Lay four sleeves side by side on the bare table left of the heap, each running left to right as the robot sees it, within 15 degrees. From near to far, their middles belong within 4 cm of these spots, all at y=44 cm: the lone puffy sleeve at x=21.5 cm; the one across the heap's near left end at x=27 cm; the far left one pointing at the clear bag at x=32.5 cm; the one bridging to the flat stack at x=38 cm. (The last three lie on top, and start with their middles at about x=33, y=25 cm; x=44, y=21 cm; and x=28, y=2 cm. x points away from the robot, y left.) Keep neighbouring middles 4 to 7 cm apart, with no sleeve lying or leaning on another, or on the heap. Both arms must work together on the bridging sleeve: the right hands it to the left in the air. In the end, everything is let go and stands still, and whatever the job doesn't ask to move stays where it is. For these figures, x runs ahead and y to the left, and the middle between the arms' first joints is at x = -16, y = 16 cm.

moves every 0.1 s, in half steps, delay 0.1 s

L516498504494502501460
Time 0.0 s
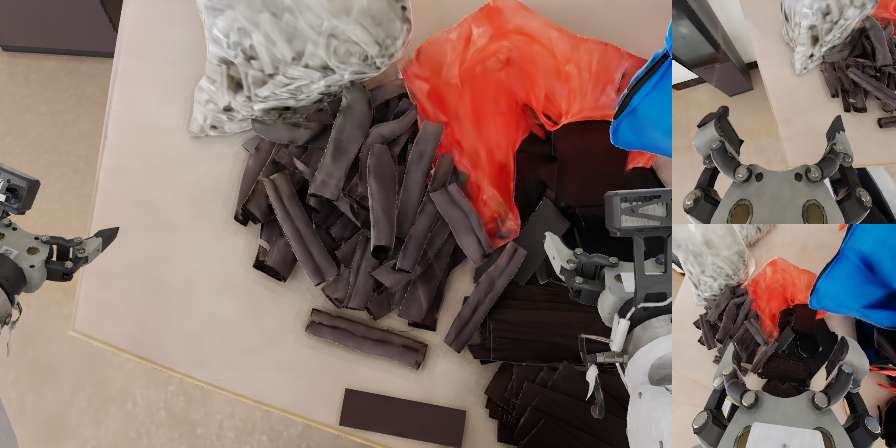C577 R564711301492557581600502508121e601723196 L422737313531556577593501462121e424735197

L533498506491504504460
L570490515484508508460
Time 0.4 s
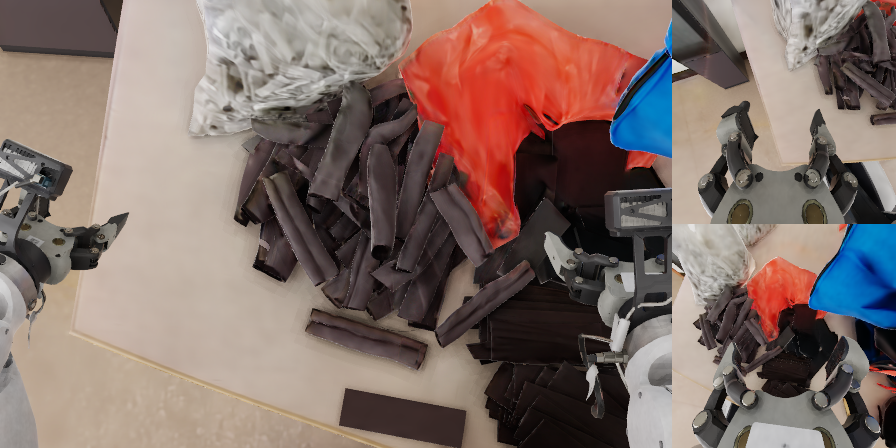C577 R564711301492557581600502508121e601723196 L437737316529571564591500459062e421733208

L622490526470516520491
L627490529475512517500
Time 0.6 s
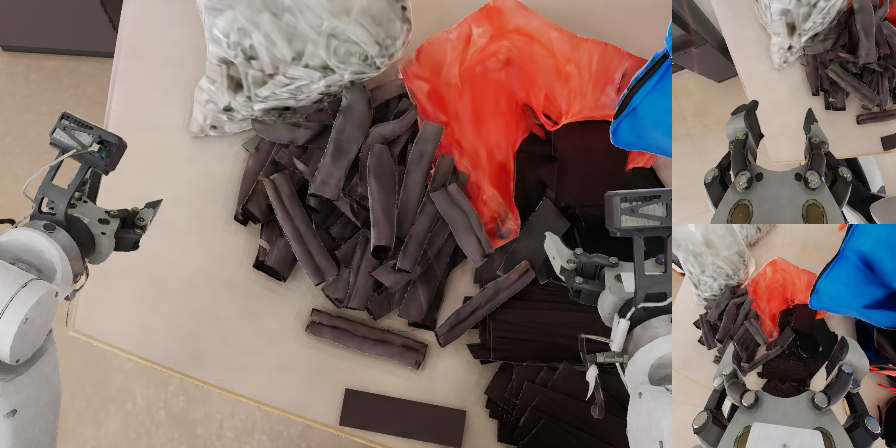C577 R564711301492557581600502508121e601723196 L448736318530577557590498456057e416729217

L612500527477510522500e418398631
L614508524482504517500e475412620
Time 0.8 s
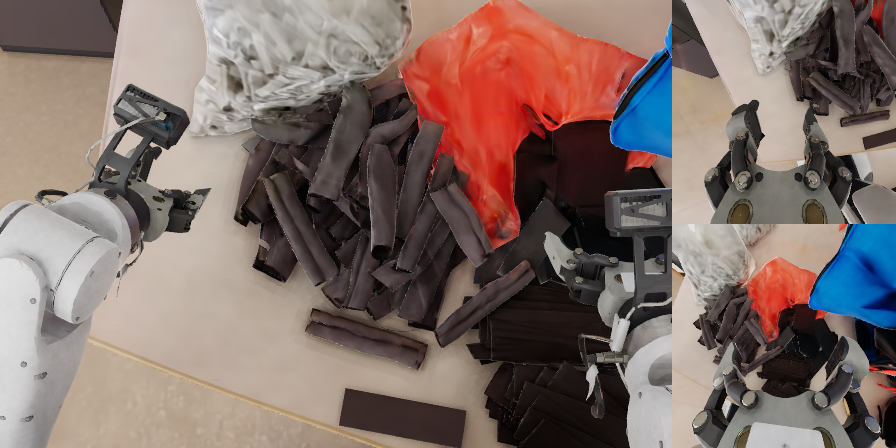C577 R564711301492557581600502508121e601723196 L463737321525585547589500454057e408718232

L604510529489498515500
L612516525492496508500
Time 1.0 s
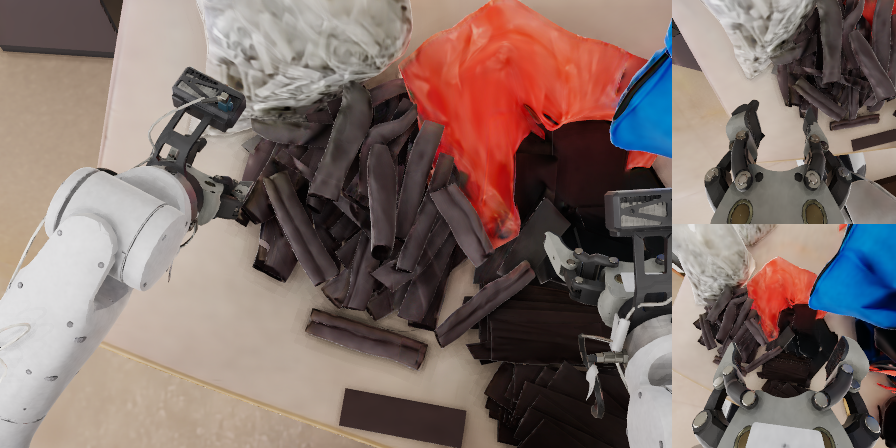C577 R564711301492557581600502508121e601723196 L470738323521587545589502455057e410714239

L613518522493494506500e574466564
L602522519497490503500e567468551
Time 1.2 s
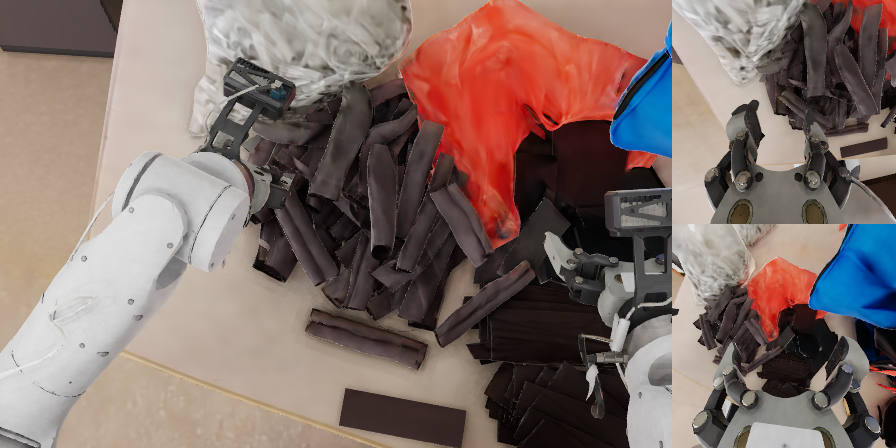C577 R564711301492557581600502508121e601723196 L482740325518588543591502458057e417710246

L590520520499490504500
L563516513499494504500
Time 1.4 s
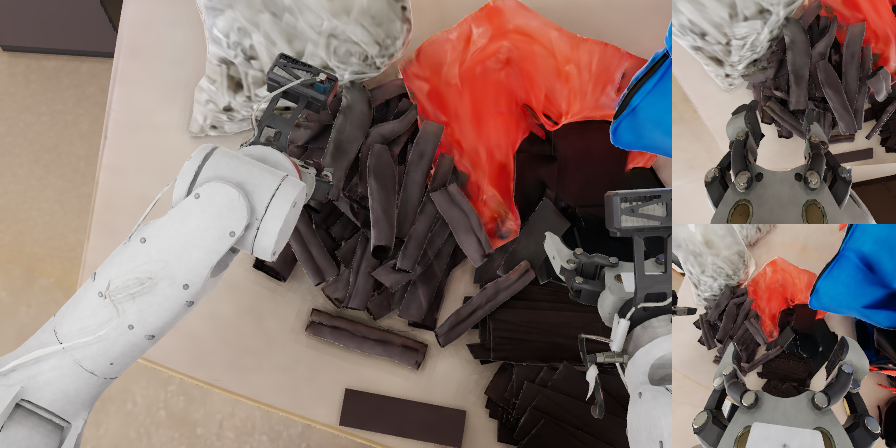C577 R564711301492557581600502508121e601723196 L491743327515589543592503462057e424708249

L544508509500496502500
L518504506e507486513
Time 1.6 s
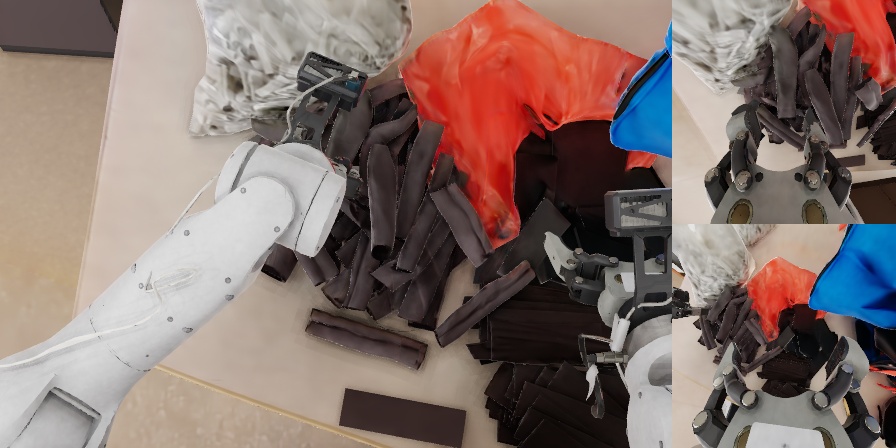C577 R564711301492557581600502508121e601723196 L496744328514589544593503464057e429707251

L507500502e496488509
L497498505
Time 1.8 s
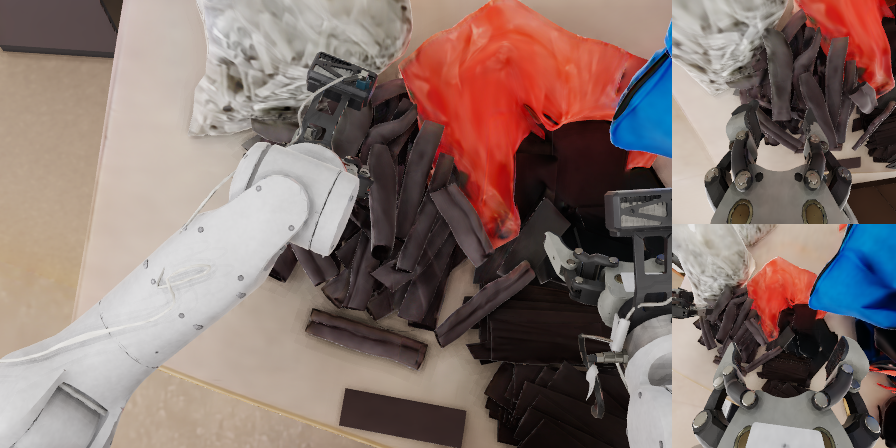C577 R564711301492557581600502508121e601723196 L497744328514589543593503464057e429706252

L499500502
hold
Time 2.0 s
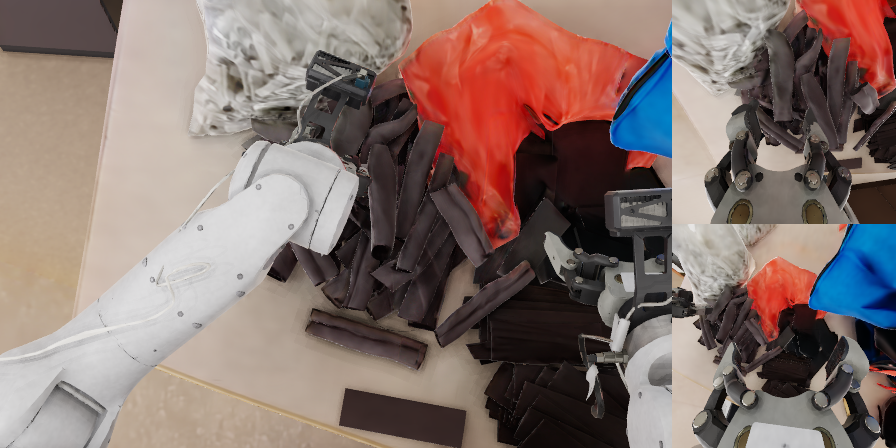C577 R564711301492557581600502508121e601723196 L497744328514589544593503464057e429706252

hold
R495506497496492499460 L500510506
R490510492491482496460 L501522512
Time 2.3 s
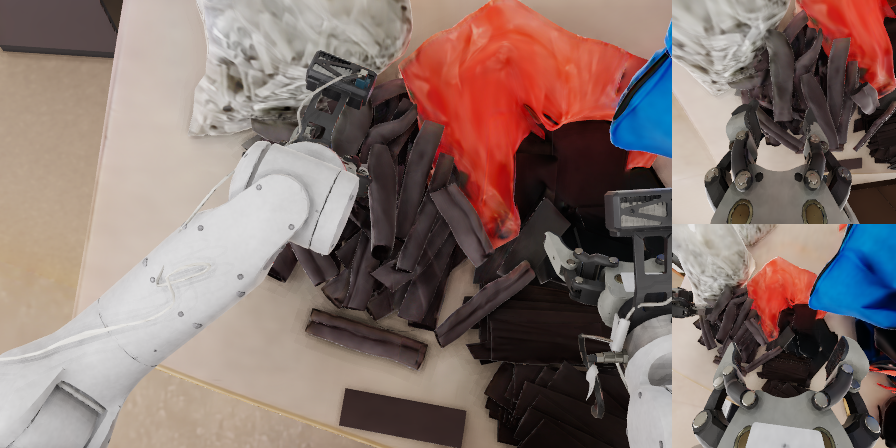C577 R563712301490559580599502511109e601723196 L496744329514589544593504464057e429706252

R484520486483468490460e547456505 L505544519500498498500
R477528481476454486460e559440512 L508560525e515500500
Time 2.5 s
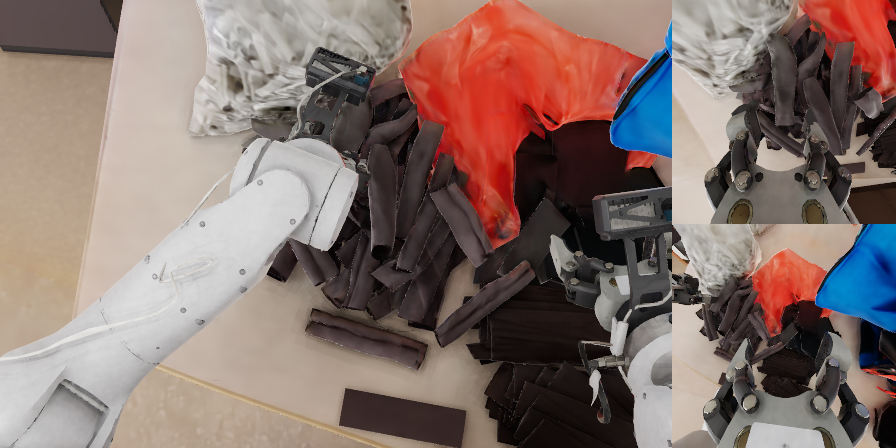C577 R559715298479566572596501528071e606718197 L497749332514588545593503464057e431706252

R479536476474446478468 L505556519e513498503
R475538475473442474482 L503542518
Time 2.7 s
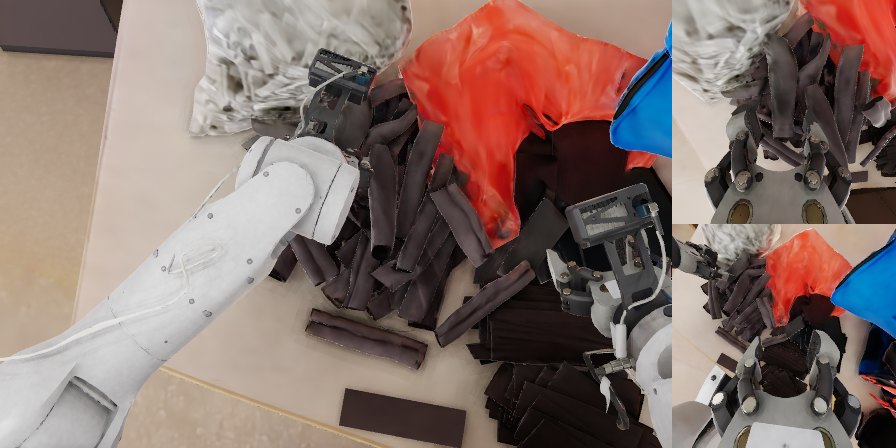C577 R556719295470575559588497548050e609714201 L497755334514588544593503465057e432706252

R469540475476440471495e527444549 L507526511
R467536477480438470500e530430552 L503516505
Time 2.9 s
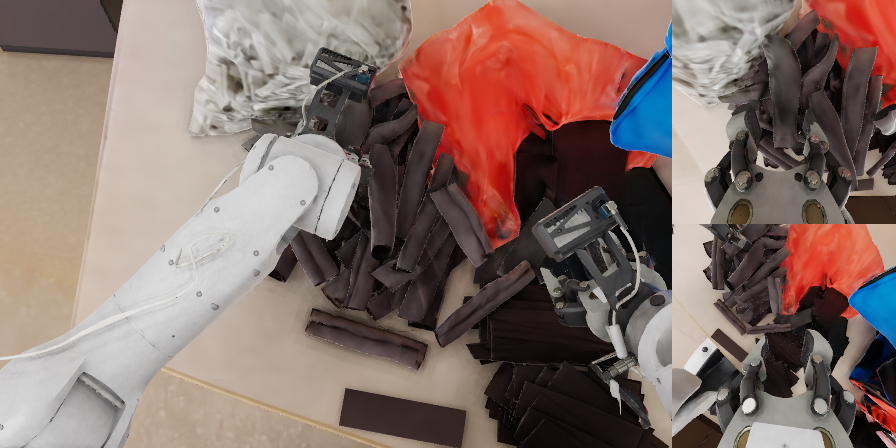C577 R552723293466581548577494563047e611709204 L498757335514589544593503465057e433706252

R473540476482440463500 L502506501500500500460
R471542476486440462500 L502502500500500500460
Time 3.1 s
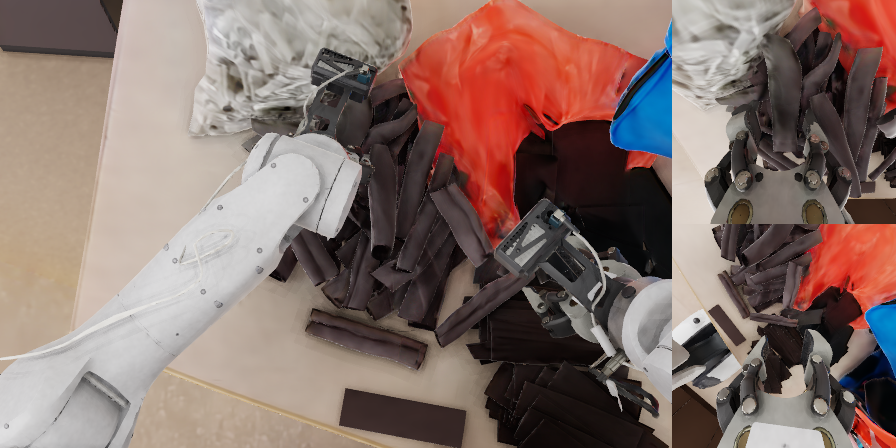C577 R549727289467588535560491580047e613703210 L498758336514589544593503465044e434706252

R466544474492438461500 L504500499500500500460
R469546475497438457500e498432558 L504500499500500500466
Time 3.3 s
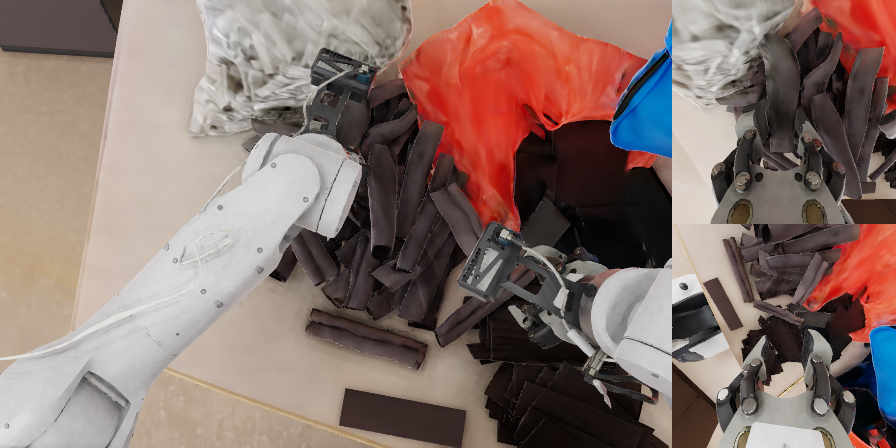C577 R545734285475594523532486594047e614695217 L498758336514589544593503465034e434706252

R466548474502438458500 L499490496500500500467e487490507
R464548474506438459500 L497480495500500500467e480486509
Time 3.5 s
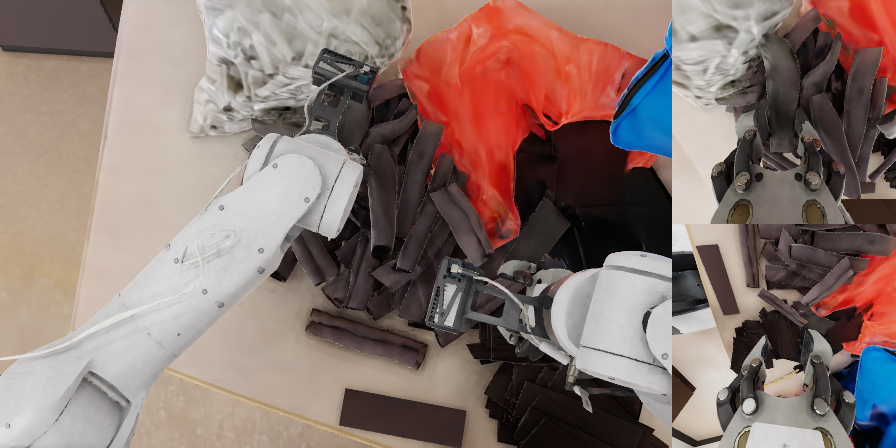C577 R543738283483597520514482598047e612692222 L498757335514589544594503465034e433706253

R457554470511438462500 L490458494
R455556468515436463500 L491446488
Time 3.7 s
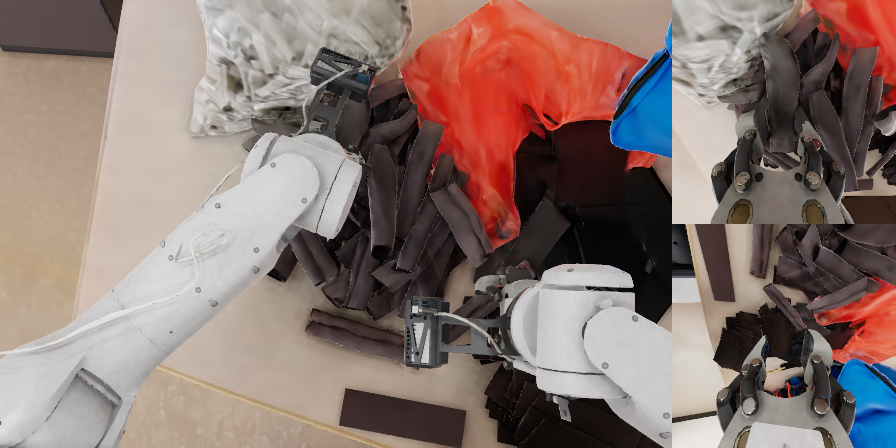C577 R539743281492597521489478597047e610690226 L497754334513589544594503465034e431704253

R457556468516440467500e472498534 L492452492
R459554469518446473500e474502527 L494466493
